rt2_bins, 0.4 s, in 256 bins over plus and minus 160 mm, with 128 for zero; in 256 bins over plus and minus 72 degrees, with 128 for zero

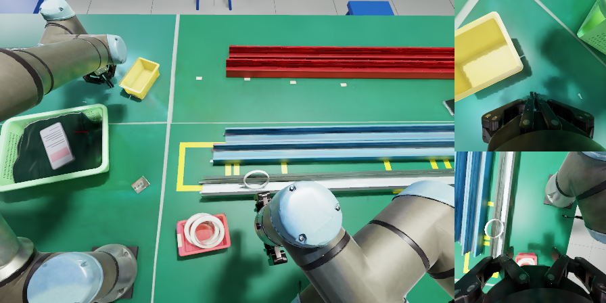R 103 -97 178, -1 0 -100, -99 -16 1, 88. L 673 453 14, 0 0 -100, -66 75 0, 4. Camera 72 0 755, 38 -2 -93, -2 -100 2

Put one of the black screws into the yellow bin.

0 128 128 128 128 128 128 0 126 120 154 128 128 119 255
